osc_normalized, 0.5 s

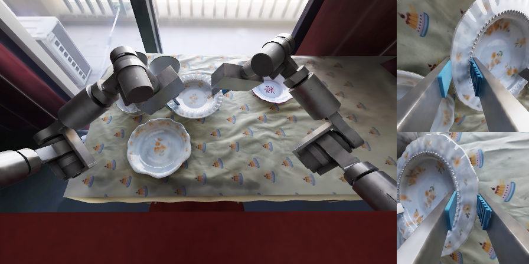R 508 -84 53, 31 37 -88, 17 -93 -33, 26. L 445 87 55, 32 -19 -93, 50 -80 34, 25. Base. Head 0 62. Camera 61 0 569, 47 -1 -88, 0 -100 1

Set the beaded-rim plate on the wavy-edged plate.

[-0.007, 0.000, 0.064, 0.000, 0.000, 0.000, 1.00, -0.008, 0.002, 0.069, 0.002, -0.004, -0.003, 1.00, 0.000, 0.000, 0.000, 0.000, 0.000]
